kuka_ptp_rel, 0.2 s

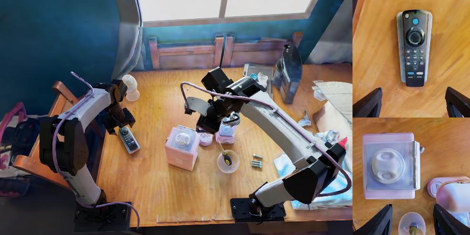R joints 33 86 89 -74 -15 -32, 244 -90 257, 13 39 -91, 92 -38 -3, 42. L joints -11 105 81 -69 0 -42, 321 236 117, -3 1 -100, 52 -85 -2, 65. Camera -120 -10 861, 55 1 -83, -3 -100 -3

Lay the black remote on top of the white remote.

R: GRIP(42.2)
L: PTP_REL {A1 -0.02, A2 -0.14, A3 -0.07, A4 0.17, A5 -0.24, A6 0.05}
L: GRIP(65.8)
